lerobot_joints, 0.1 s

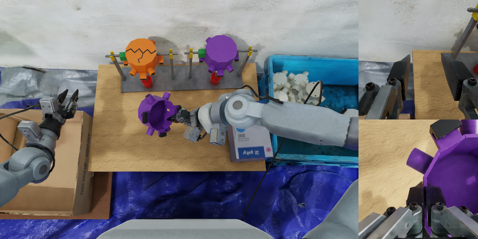R joints 18 44 -83 108 -25 12 -16, 397 49 322, 13 73 -67, 11 66 74, 4. L joints 73 5 8 -114 -88 -26 -16, 487 390 372, 91 -11 -41, -6 -99 12, 38. Camera 143 1 1184, 28 1 -96, 0 -100 -2
{"right_j1.pos": 18.1, "right_j2.pos": 43.8, "right_j3.pos": -83.0, "right_j4.pos": 108.1, "right_j5.pos": -24.5, "right_j6.pos": 11.6, "right_j7.pos": -15.8, "right_grip.pos": 4, "left_j1.pos": 73.0, "left_j2.pos": 5.1, "left_j3.pos": 8.5, "left_j4.pos": -114.4, "left_j5.pos": -88.5, "left_j6.pos": -26.3, "left_j7.pos": -15.9, "left_grip.pos": 37}

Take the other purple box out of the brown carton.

{"right_j1.pos": 19.8, "right_j2.pos": 54.2, "right_j3.pos": -79.7, "right_j4.pos": 105.3, "right_j5.pos": -6.6, "right_j6.pos": 3.7, "right_j7.pos": -34.8, "right_grip.pos": 0, "left_j1.pos": 70.5, "left_j2.pos": -5.0, "left_j3.pos": 5.5, "left_j4.pos": -114.9, "left_j5.pos": -77.3, "left_j6.pos": -22.0, "left_j7.pos": -36.5, "left_grip.pos": 37}
